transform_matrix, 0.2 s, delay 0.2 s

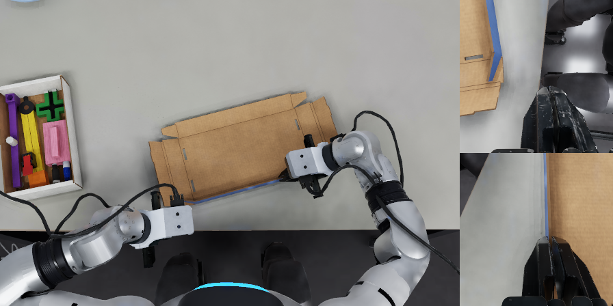R 280 -94 33, -17 68 -71, 96 29 5, 2. L 166 110 68, 8 -42 -90, -99 -17 -1, 0. Camera 60 6 938, 28 1 -96, 3 -100 0
right matrix: -0.243 0.955 -0.169 0.280 0.671 0.291 0.682 -0.094 0.701 0.052 -0.711 0.033; gripper: 0.002
left matrix: 0.148 -0.985 0.083 0.166 -0.890 -0.169 -0.423 0.110 0.431 -0.011 -0.902 0.068; gripper: 0.000

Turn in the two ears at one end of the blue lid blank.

right matrix: -0.328 0.910 -0.255 0.278 0.645 0.413 0.643 -0.079 0.690 0.046 -0.722 0.032; gripper: 0.000
left matrix: 0.134 -0.988 0.073 0.163 -0.894 -0.152 -0.422 0.109 0.428 -0.009 -0.904 0.059
